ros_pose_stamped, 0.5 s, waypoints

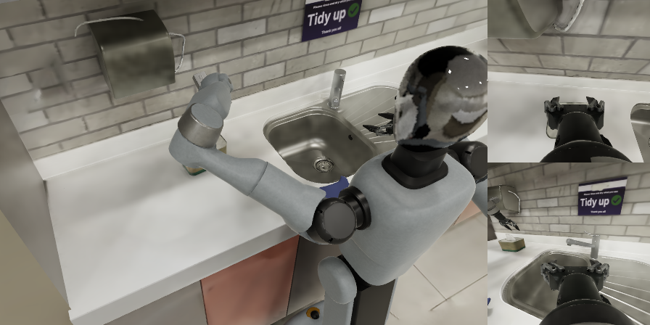R 422 -339 141, 92 27 -28, 27 -96 -1, 102. L 696 271 166, 61 5 -79, 9 -100 1, 87. Camera -363 627 1056, 62 -33 -71, -46 -89 1
right_pose: {position: {x: 0.4223, y: -0.3394, z: 0.1407}, orientation: {x: -0.792, y: -0.107, z: -0.595, w: 0.088}}
right_gripper: {position: 0.1018}
left_pose: {position: {x: 0.6960, y: 0.2712, z: 0.1658}, orientation: {x: -0.946, y: -0.042, z: -0.320, w: 0.011}}
left_gripper: {position: 0.0870}

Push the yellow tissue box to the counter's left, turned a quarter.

left_pose: {position: {x: 0.7433, y: 0.2745, z: 0.1193}, orientation: {x: -0.963, y: -0.045, z: -0.265, w: 0.009}}
left_gripper: {position: 0.0861}
